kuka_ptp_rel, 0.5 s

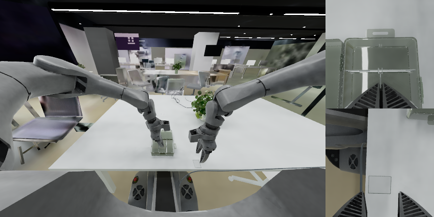R joints 40 -54 -143 -137 57 -56 25, 90 -216 78, 0 0 -100, 100 2 0, 52. L joints -14 32 119 -105 -63 44 -26, 194 11 41, 0 -26 -96, -100 2 0, 1. Base. Camera -240 24 601, 87 -2 -50, -2 -100 2

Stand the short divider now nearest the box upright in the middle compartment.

R: PTP_REL {A1 -3.25, A2 0.79, A3 0.21, A4 1.28, A5 0.00, A6 0.31, A7 -2.67}
R: GRIP(51.3)
L: PTP_REL {A1 0.20, A2 -0.05, A3 0.04, A4 0.07, A5 0.05, A6 -0.09, A7 0.12}
L: GRIP(20.0)
